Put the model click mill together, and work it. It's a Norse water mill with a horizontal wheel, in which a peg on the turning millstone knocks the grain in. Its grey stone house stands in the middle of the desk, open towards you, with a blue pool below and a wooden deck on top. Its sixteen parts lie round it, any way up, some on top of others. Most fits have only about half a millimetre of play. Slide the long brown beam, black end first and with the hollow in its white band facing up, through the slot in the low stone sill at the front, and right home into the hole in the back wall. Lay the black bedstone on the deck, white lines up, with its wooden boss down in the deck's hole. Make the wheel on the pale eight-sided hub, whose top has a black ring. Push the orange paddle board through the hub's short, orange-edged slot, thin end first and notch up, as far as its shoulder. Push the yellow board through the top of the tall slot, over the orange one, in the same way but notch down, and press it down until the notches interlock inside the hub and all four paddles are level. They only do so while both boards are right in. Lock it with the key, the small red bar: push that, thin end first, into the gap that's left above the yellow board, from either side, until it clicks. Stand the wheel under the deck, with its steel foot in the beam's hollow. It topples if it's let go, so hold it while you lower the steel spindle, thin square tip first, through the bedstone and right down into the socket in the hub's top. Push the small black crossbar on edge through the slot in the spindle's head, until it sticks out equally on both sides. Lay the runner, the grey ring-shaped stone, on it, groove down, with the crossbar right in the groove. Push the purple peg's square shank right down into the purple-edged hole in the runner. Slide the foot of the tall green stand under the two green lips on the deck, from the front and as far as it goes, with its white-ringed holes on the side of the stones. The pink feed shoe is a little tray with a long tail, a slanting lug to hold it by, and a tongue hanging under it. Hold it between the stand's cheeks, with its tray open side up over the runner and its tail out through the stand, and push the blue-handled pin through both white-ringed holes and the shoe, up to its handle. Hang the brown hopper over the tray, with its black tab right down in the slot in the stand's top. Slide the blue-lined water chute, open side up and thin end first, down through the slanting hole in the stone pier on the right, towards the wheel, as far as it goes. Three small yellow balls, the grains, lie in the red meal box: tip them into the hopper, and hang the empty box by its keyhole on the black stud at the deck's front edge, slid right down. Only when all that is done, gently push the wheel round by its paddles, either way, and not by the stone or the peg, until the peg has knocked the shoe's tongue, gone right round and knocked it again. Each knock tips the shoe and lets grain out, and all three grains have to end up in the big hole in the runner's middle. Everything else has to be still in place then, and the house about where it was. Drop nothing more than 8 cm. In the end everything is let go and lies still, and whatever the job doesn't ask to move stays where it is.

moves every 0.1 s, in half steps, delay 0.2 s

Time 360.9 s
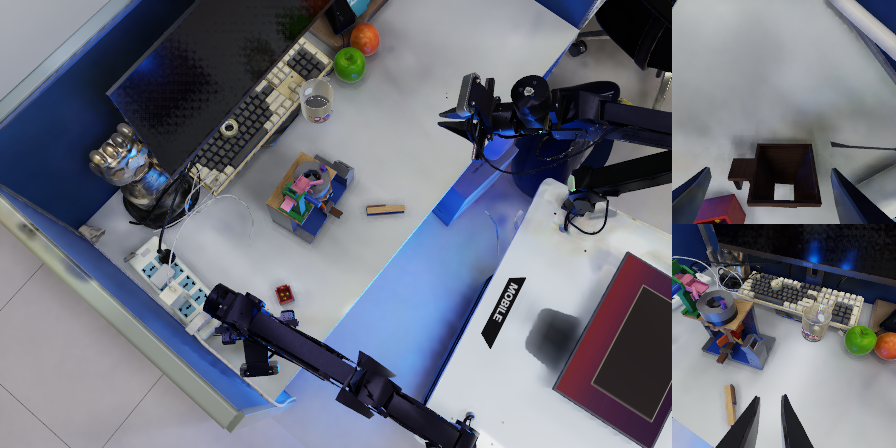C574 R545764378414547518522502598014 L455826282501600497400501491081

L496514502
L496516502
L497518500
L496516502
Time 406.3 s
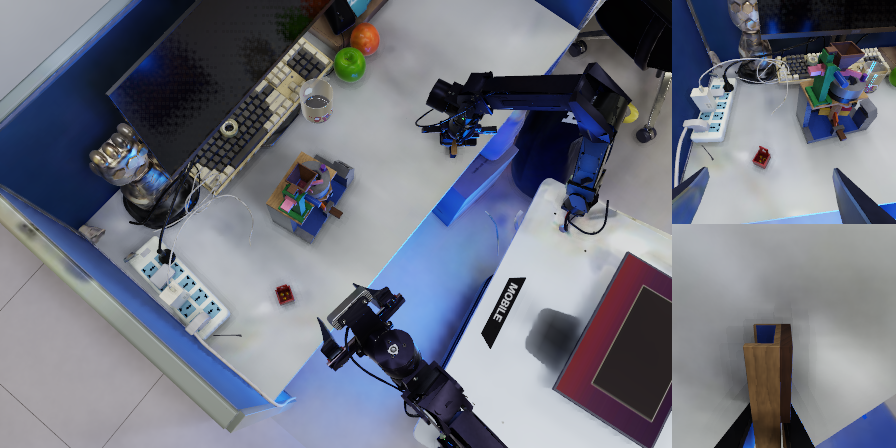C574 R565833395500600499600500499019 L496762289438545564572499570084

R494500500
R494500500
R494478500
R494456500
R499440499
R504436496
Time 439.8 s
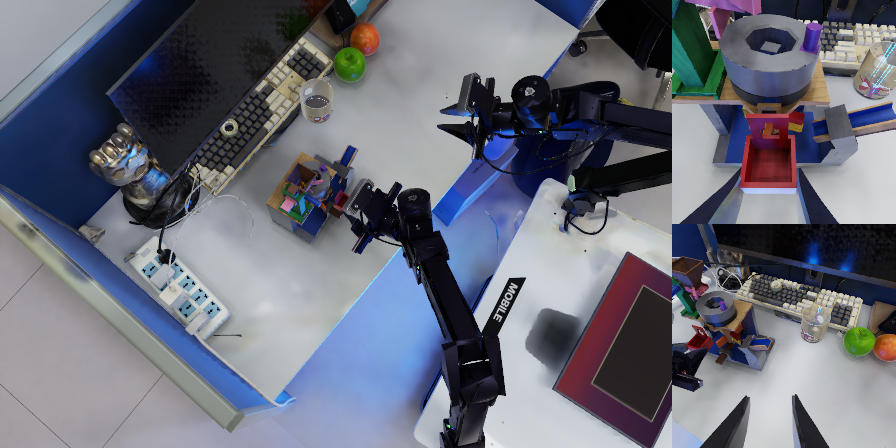C574 R545764378413546519522501598028 L501801346428551547553497585034

L491498498496496504490
L493494496
L494498495
L496498496
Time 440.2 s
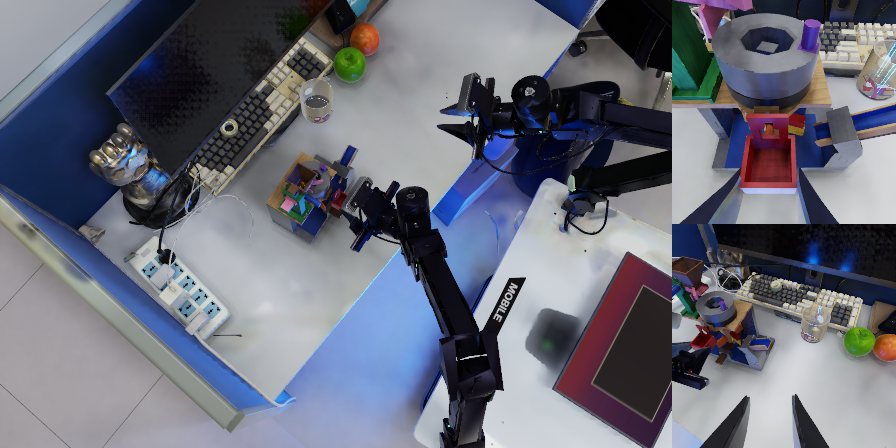C574 R545764378413546519522501598028 L500802347427550546553499585034

L496496496
L496498496
L498500496
hold
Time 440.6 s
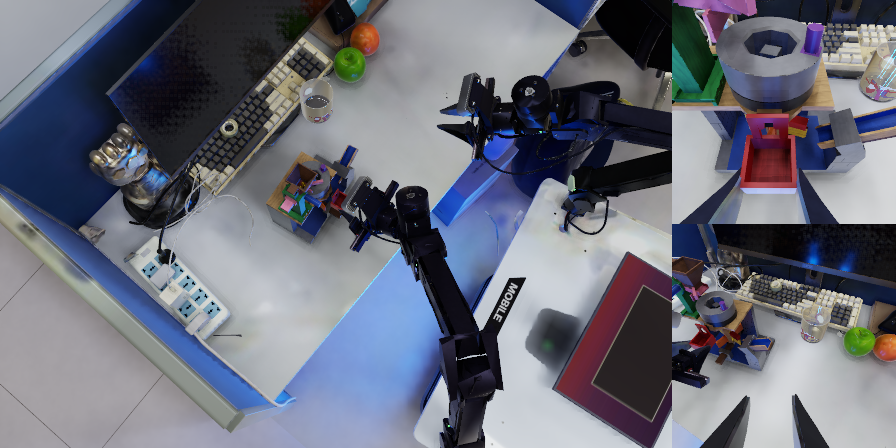C574 R545764378413546519522501598028 L500801347426549545552500585034

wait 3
L499500501501500499490
L494502503500500497490
L495502506
L493502507
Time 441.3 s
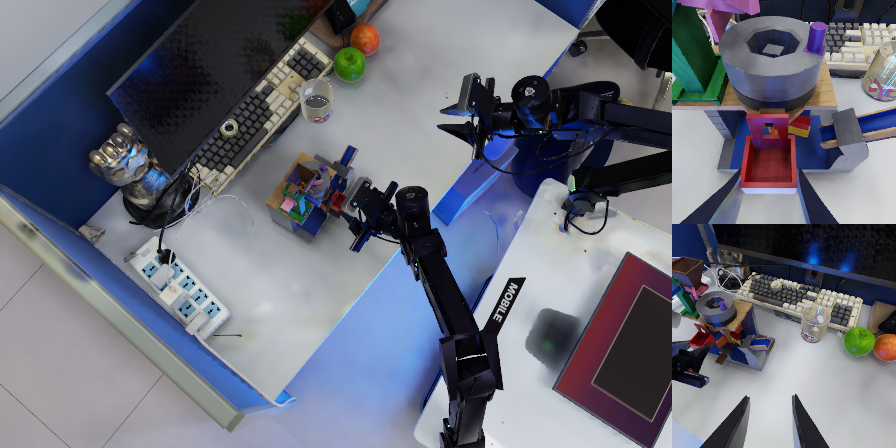C574 R545764378413546519522501598028 L499801347425549544551501586034

L493502507
L493498507
L491496510504502501490
L485492513507502501490
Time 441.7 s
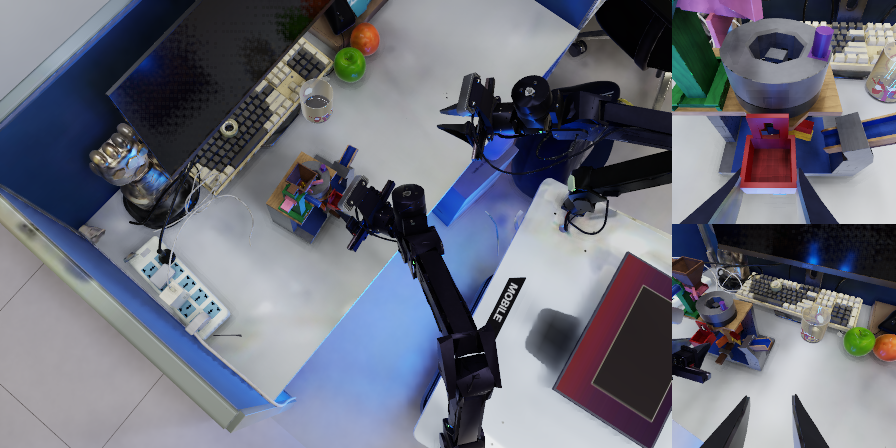C574 R545764378413546519522501598028 L498801347425550543551502586034

L485490513507500501490
L485490505507498501490
L492490503
L492490503506498503490
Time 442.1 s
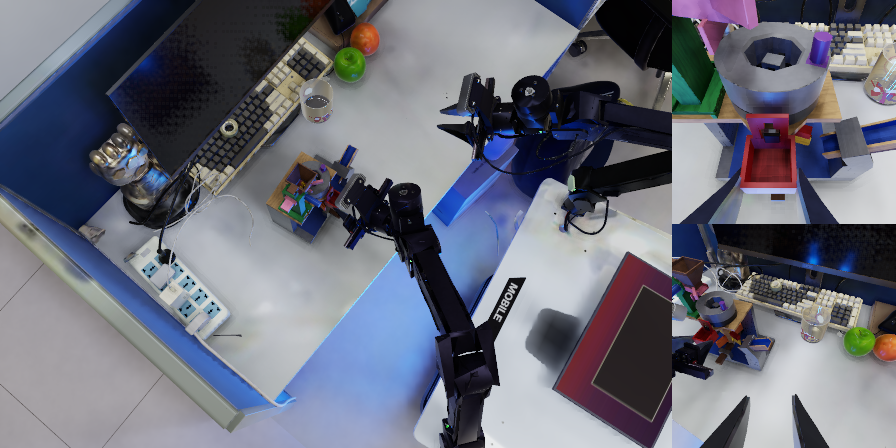C574 R545764378413546519522501598028 L497801348426550544552501586034

L492490503506498503490
L496494504504500501490
L502498504503500500490
L504500504
L502500504
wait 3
L503512497499500499490
L507526493496500496490
L508534491493502493490
L508538491490502493490
L510536492490504493490
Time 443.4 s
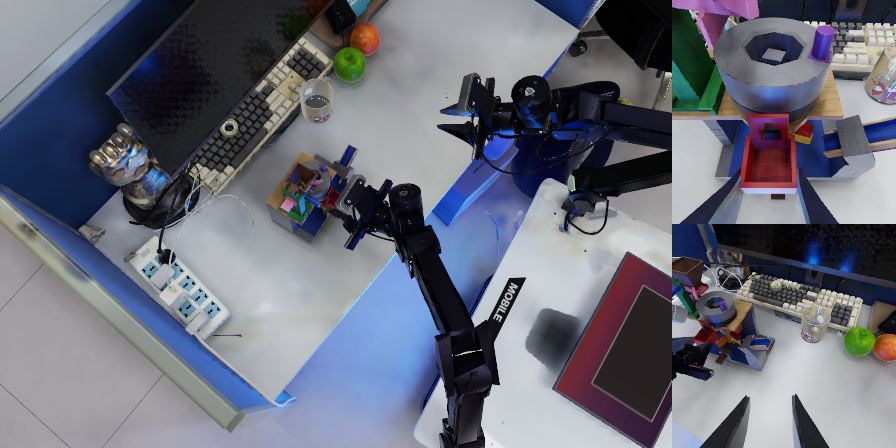C574 R545764378413546519522501598028 L497802348426550544551501586034

L508538491491504495490
L507538490488504495490
L508540491488504495490
L511544491487504494490
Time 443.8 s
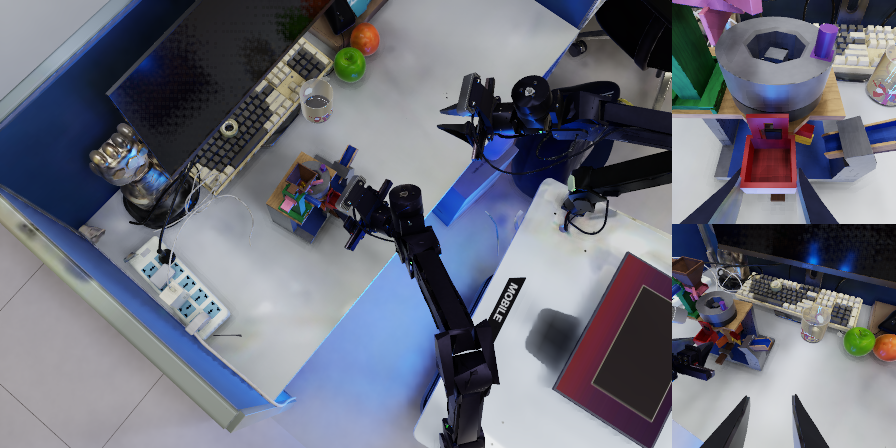C574 R545764378413546519522501598028 L496803348425549544551500586034

L509542490488504492490
L509542490488504492490
L507530495491504495490
L504516498496504496490
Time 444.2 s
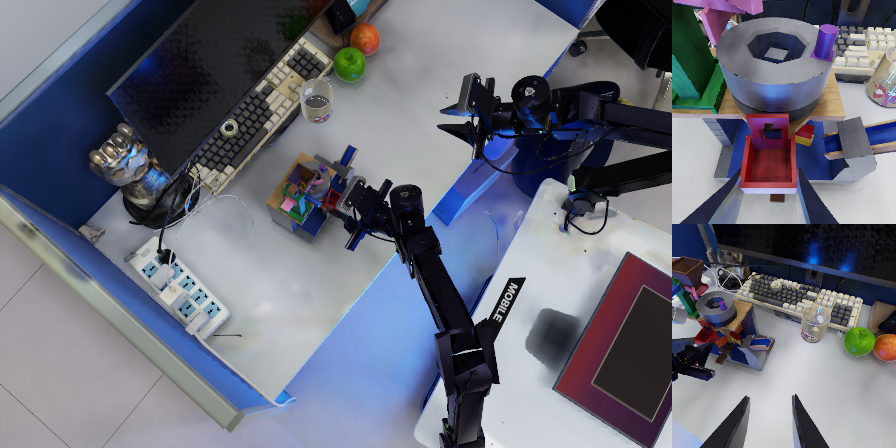C574 R545764378413546519522501598028 L496803348424548544550500586034

L504516498496504496490
L504518498496502496490
L506518497496502496490
L506518497496504496490
L506520500496504496490
L506520500496504496490
L506518497496502496490
L504518498496502496490
L504518498496502496490
L504516498496502496490
L506516497496502496490
L506518497496502496490
L504516498496502496490
L504516498496502496490
L504518498496502496490
L504518498496502496490
L506502503497504497490
L507488507501506499490
L506492505
L504494504500504497490
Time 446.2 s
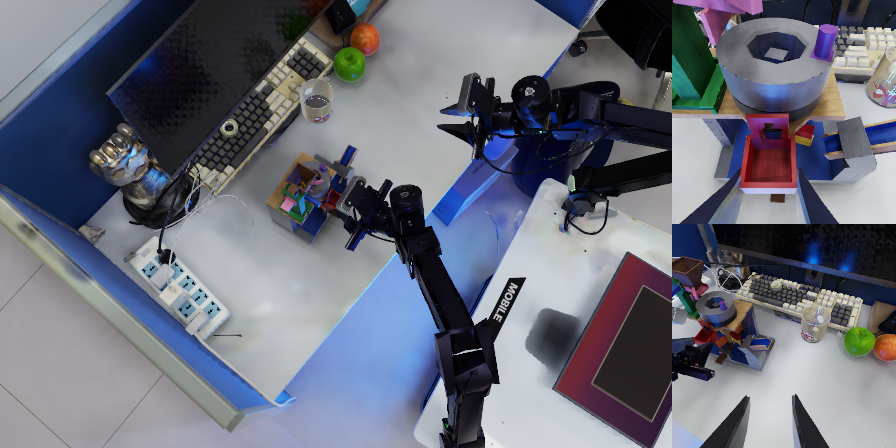C574 R545764378413546519522501598028 L496803348424548544550500586034

L500498500
L497500497
L497506497500498503490
L497512494497498503490
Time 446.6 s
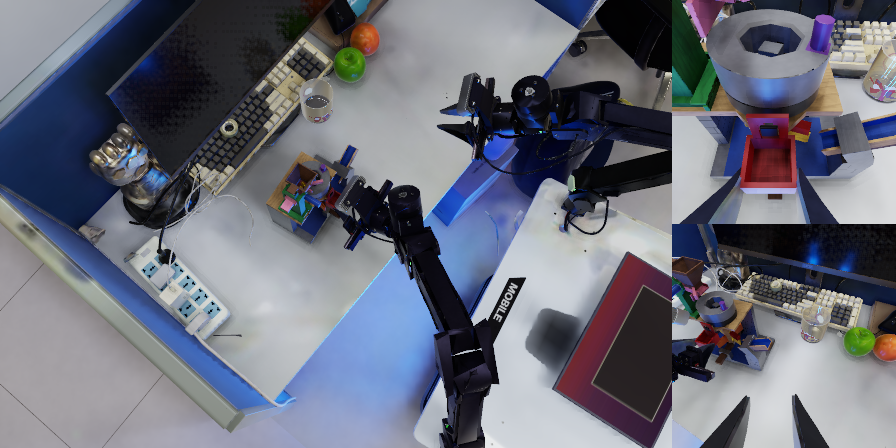C574 R545764378413546519522501598028 L497804348427550546552499585034

L501502501500500503490
L509492508503504500490
L497496497499498501490
L487500485496494502490
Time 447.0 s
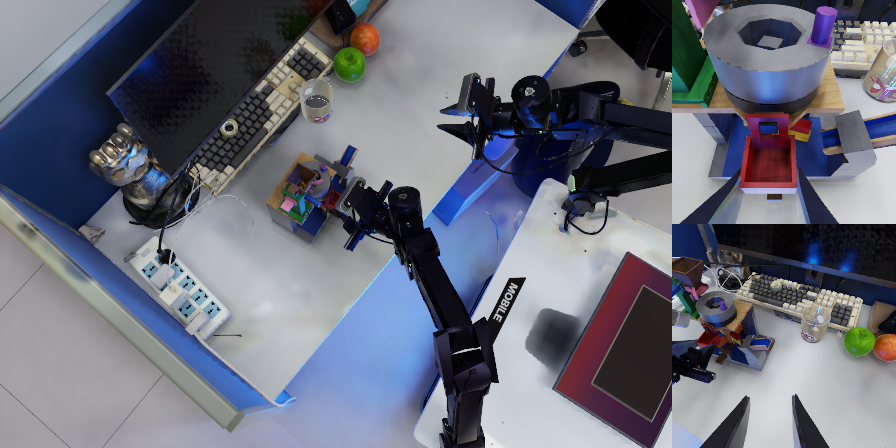C574 R545764378413546519522501598028 L497805348426549546552499585034

L495508490494496500490
L507516495493502499490
L508524491491502498490
L509530490488502495490
L509530490487502496490
L508530488487502496490
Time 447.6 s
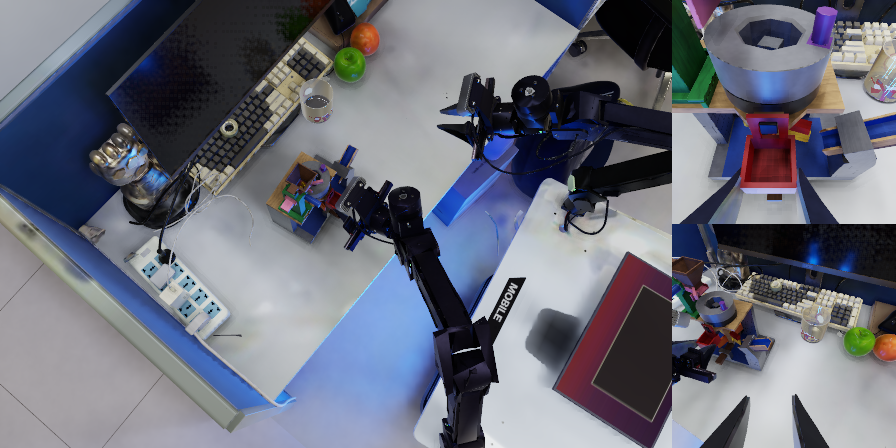C574 R545764378413546519522501598028 L497805348426549546552499585034

L506528487487502496490
L504512493493500499490
L500496497499500501490
hold
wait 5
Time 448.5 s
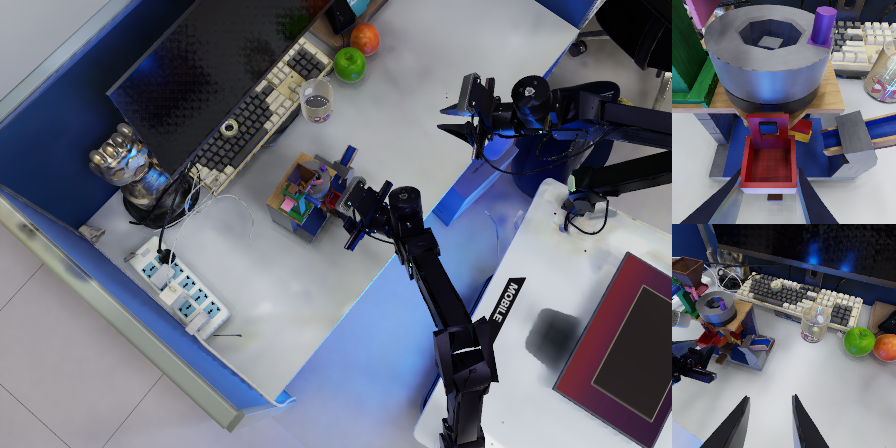C574 R545764378413546519522501598028 L497805348425549546552500585034

L500500497
L494500495
L496500496499498501514
L498500496499498501510
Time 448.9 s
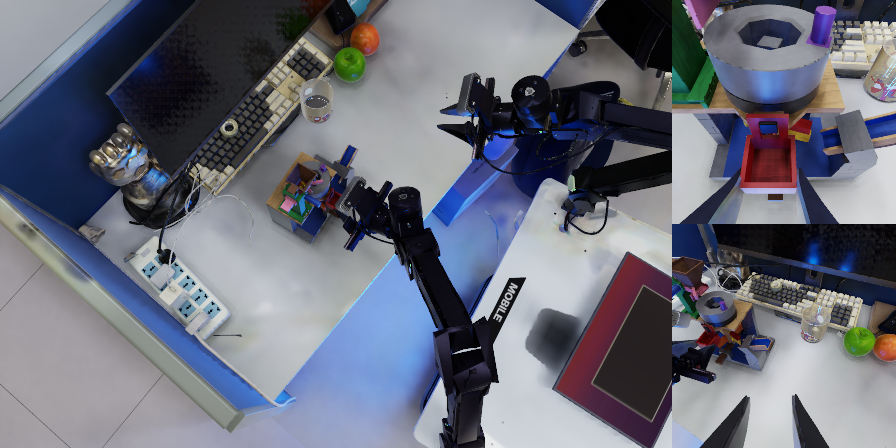C574 R545764378413546519522501598028 L497805348426549546553500585034

L496498496499498501506
L494490500
L494488503506498503500
L494488503506498503500
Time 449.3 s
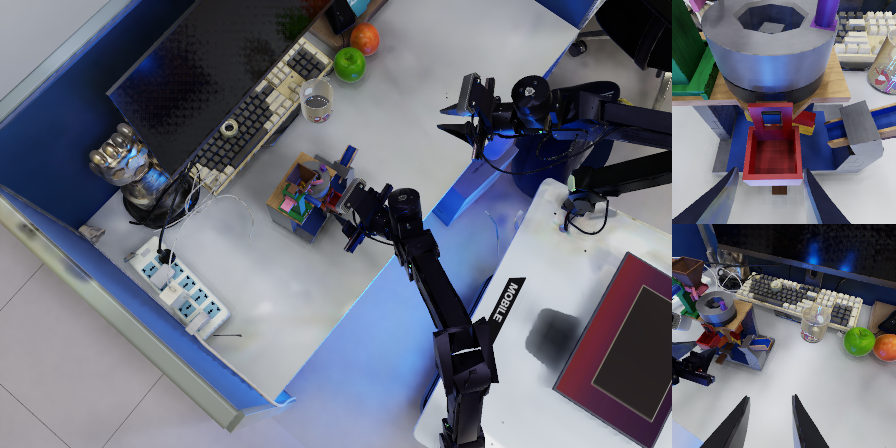C574 R545764378413546519522501598028 L497806347426551545553502585044

L504484501506498503500
L513484495
L515484492
L513488495
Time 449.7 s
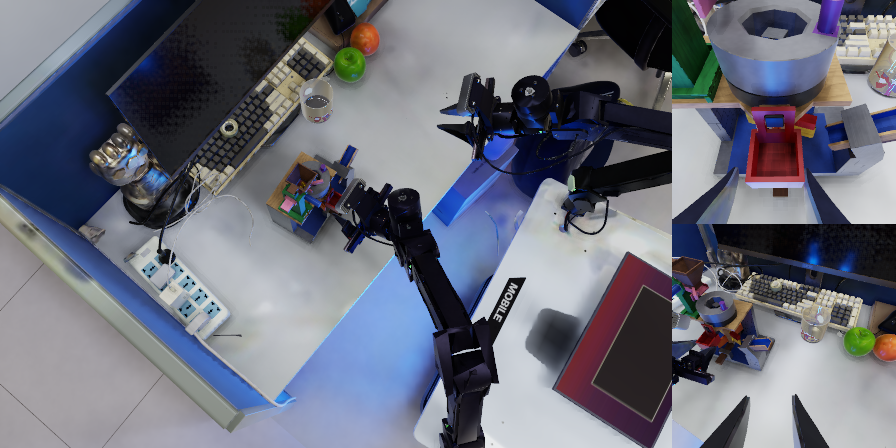C574 R545764378413546519522501598028 L497805347426550545553502585044

L510492495
L510492492
L512490492
L512490492
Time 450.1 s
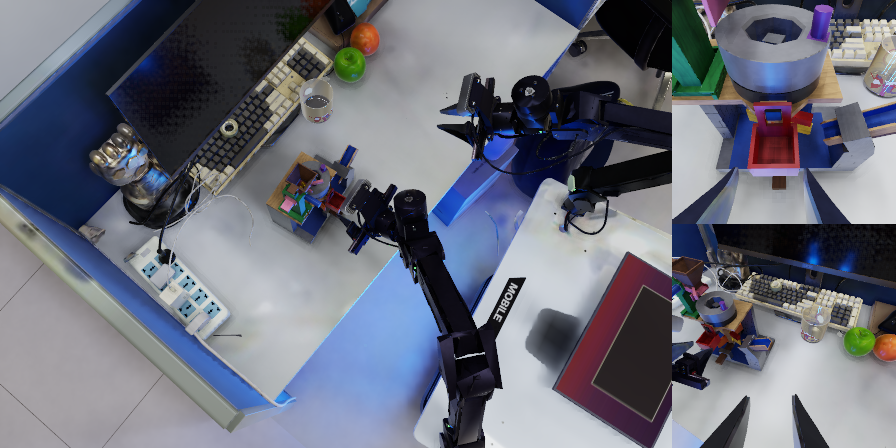C574 R545764378413546519522501598028 L499804346426549545553501585044

L508492494
L504496496
L501498496
hold
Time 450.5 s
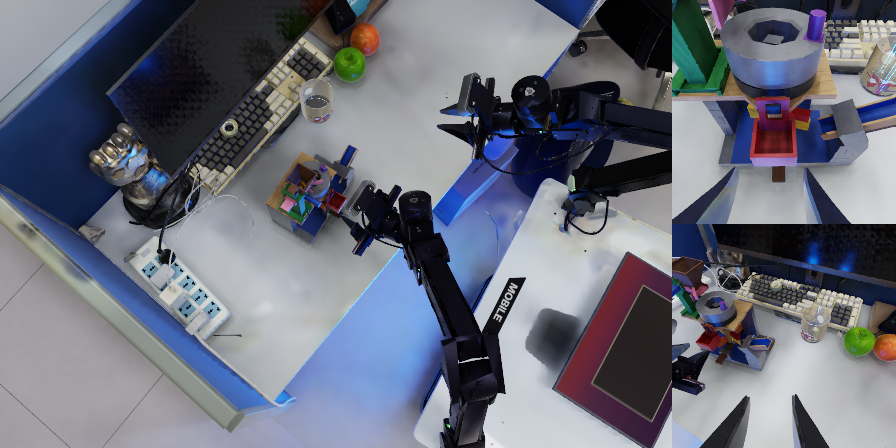C574 R545764378413546519522501598028 L501802345426549545553501585044

L500496500
L500496500
hold
hold
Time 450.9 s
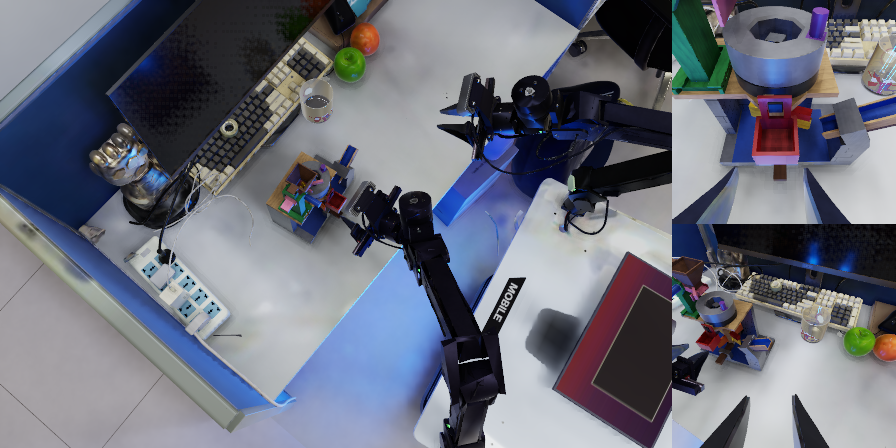C574 R545764378413546519522501598028 L501803345425549545552501585044

hold
hold
hold
L507512474505500507474
L512524448509500517474
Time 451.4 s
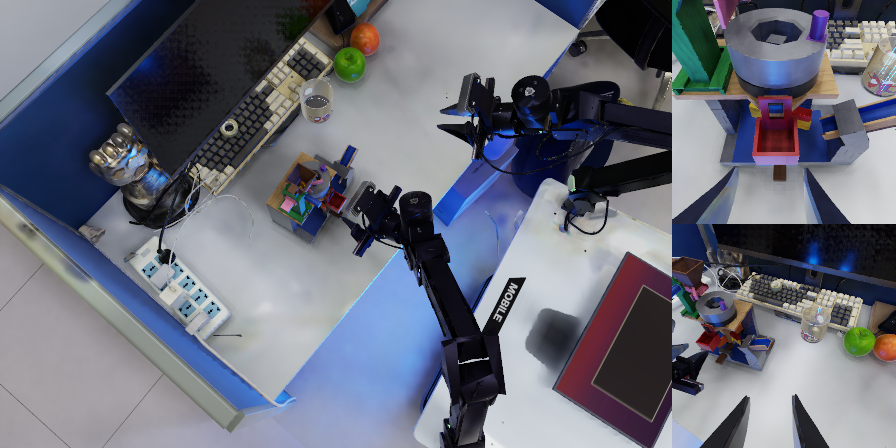C574 R545764378413546519522501598028 L501802345425549545552501585044

L511518456511500518486
L501518463515500522481
L494528459520500526482
L491526468515500522494
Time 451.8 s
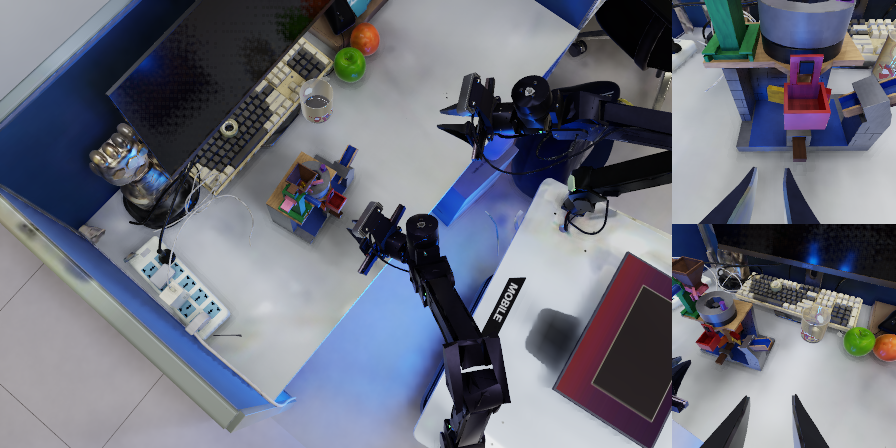C574 R545764378413546519522501598028 L503808336422541547552502586012

L476522505515502522500
L458526535518502527500
L467526530512502522500
L465510536512504516500
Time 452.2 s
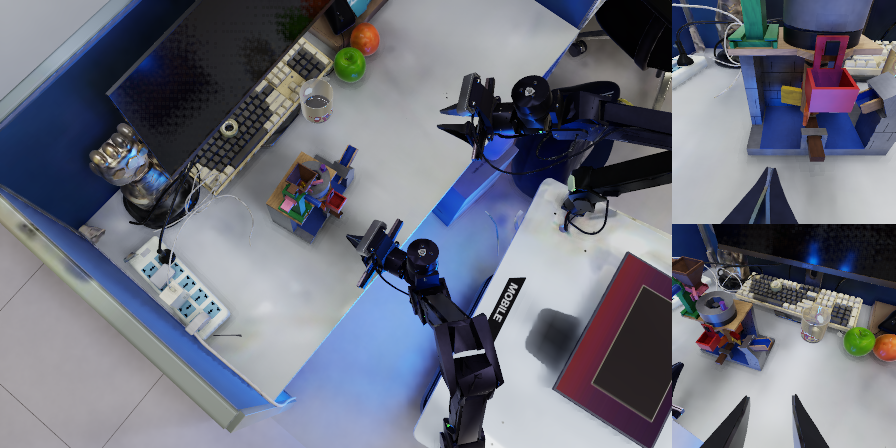C574 R545764378413546519522501598028 L500814333417524550552501586000

L453502546512504516500
L452514541506504514500
L454510536503504508500
L454502539
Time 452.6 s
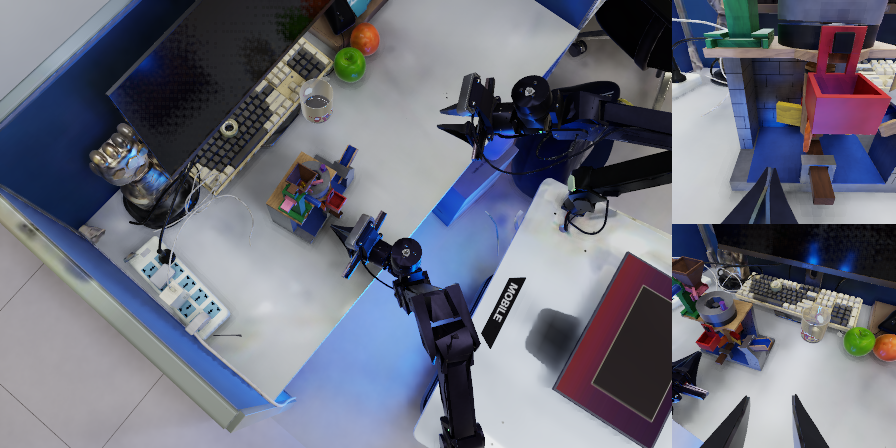C574 R545764378413546519522501598028 L491817339414512550551500586000

L471504538
L488512535494504500500
L504512534496504499500
L514510535
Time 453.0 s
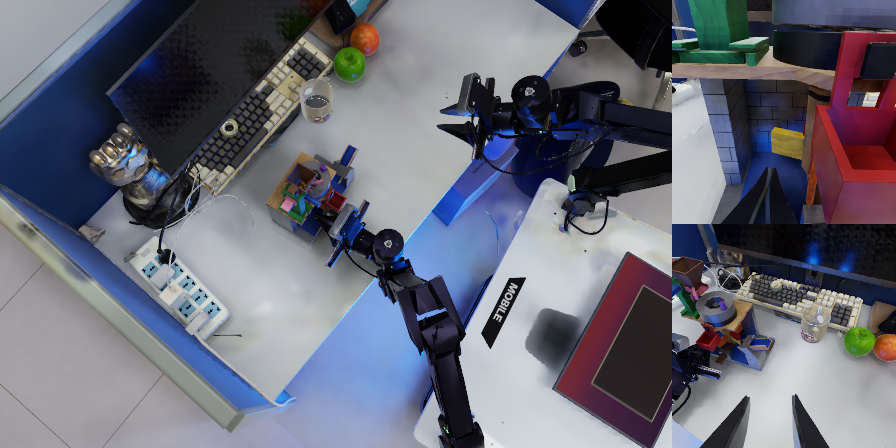C574 R545764378413546519522501598028 L483817346414508551551499586000

L519512533
L518512530
L517510529
L517510529
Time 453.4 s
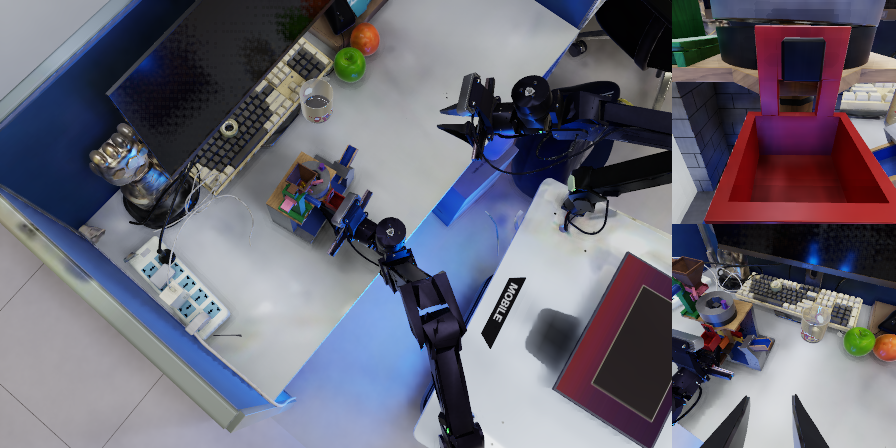C574 R545764378413546519522501598028 L485817352415508551552500586000

L518510527
L521512527
L525510523
L529510516
